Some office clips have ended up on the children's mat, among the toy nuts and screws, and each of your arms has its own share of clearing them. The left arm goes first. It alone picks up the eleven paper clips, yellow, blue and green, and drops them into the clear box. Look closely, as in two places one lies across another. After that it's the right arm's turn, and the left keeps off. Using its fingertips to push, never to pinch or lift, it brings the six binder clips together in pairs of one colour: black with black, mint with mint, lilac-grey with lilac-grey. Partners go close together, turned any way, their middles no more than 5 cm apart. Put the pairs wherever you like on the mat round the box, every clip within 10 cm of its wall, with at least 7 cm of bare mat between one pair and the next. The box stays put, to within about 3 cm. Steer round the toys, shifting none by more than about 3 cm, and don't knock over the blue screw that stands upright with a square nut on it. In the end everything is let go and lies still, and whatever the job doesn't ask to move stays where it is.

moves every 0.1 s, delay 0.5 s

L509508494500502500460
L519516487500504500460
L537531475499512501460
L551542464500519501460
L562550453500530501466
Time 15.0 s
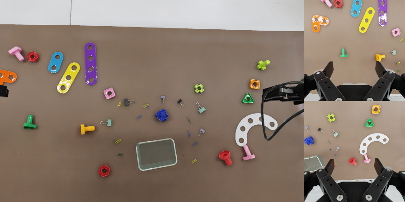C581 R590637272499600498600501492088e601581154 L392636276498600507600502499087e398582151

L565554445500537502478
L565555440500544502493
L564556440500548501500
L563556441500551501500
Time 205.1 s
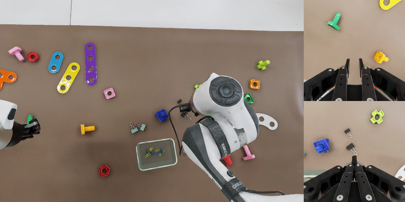C581 R549691274503600500597497525000e590587170 L401676248500600500585500552022e389582132

R490524495502496502500
R493511496502496501500
R497503496502497501500
R499500496502497501500
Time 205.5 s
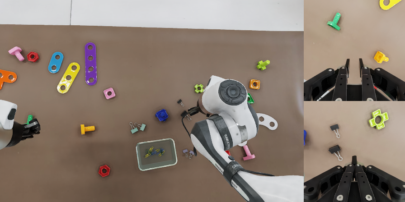C581 R552713273502600498591499542000e590590175 L401676248500600500585500552022e389582132

R500500497502498501500
R501500497502498501500
R501500497502498501500
R501500497502498501500
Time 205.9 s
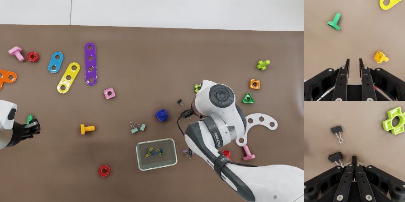C581 R550720272501600498590500544000e589593179 L401676248500600500585500552022e389582132

R502498494502498501500
R504495491
R501493490
R497493489
R490494489
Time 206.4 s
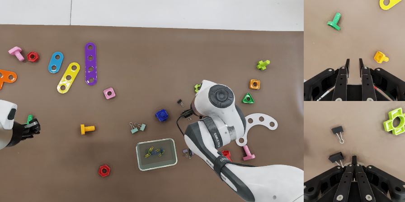C581 R549720272501600499590500544000e589593179 L401676248500600500585500552022e389582132

R485496488
R480498487
R477499487
R476498485
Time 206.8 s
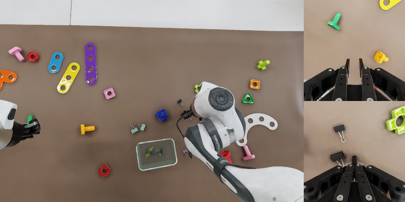C581 R548720271500600499589500546000e589592178 L401676248500600500585500552022e389582132

R477497485
R482496486501504499500
R487496488501506499500
R493497493501505499500
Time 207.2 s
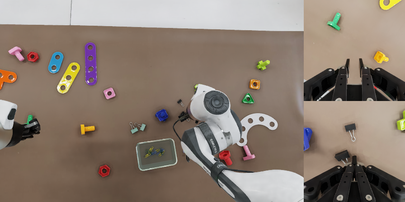C581 R543720268499600499588501547000e588592178 L401676248500600500585500552022e389582132

R497499498501504499500
R501498500
R502498500
R502498500
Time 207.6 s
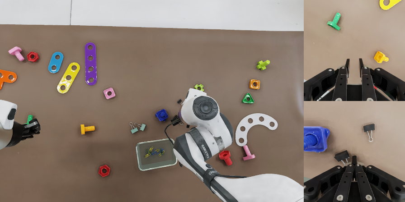C581 R536720264499600499589501546000e586592177 L401676248500600500585500552022e389582132

R502498500
R502498500
R502498500
R501498500
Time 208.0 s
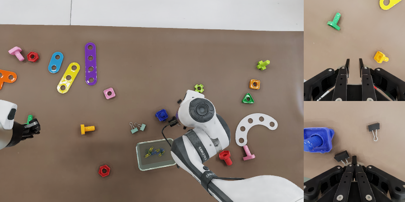C581 R535720264500600499590501544000e586592177 L401676248500600500585500552022e389582132

R501498500
R501498499
R501499499
hold
hold
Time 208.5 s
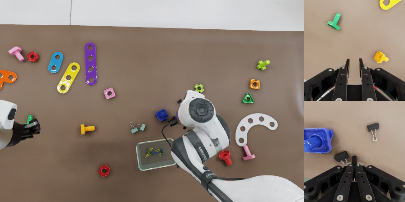C581 R535720264500600500590500543000e586592177 L401676248500600500585500552022e389582132

hold
hold
hold
hold
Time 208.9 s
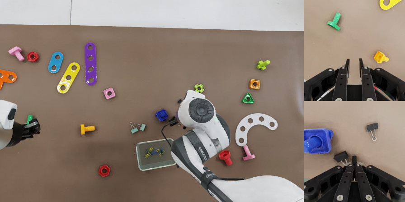C581 R535720264500600500591500542000e586592176 L401676248500600500585500552022e389582132

hold
R503484504500497500500
R506468507500494500500
R505468518499477500500
R504472527498460500500
R501484533498448500500
R498496535497443500500
